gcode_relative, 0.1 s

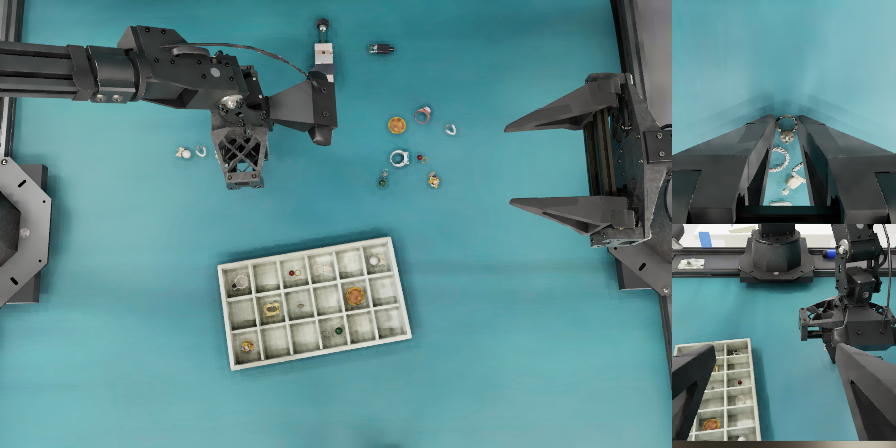R 4 -181 273, 1 100 -9, 100 -1 0, 64. L 114 106 12, 0 1 -100, -100 -5 0, 11. Camera -152 -8 794, 20 0 -98, -2 -100 0

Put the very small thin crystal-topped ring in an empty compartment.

T2 G91 G1 X1.2 Y-2.8 Z6.8 A-0.3 B-0.1 C0.0 S3.0
